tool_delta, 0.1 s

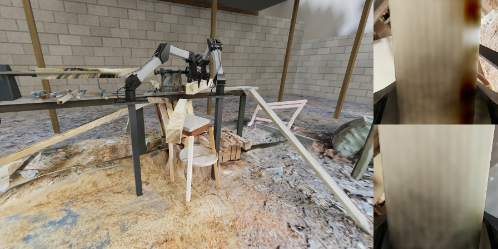R 175 178 1808, 16 85 50, 95 0 -31, 61. L 71 157 1501, 19 82 54, 95 -1 -33, 61. Camera 214, 0 31 95, 100 -1 0

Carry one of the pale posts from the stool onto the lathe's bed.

R531496502501517499481 L530502508503515499482
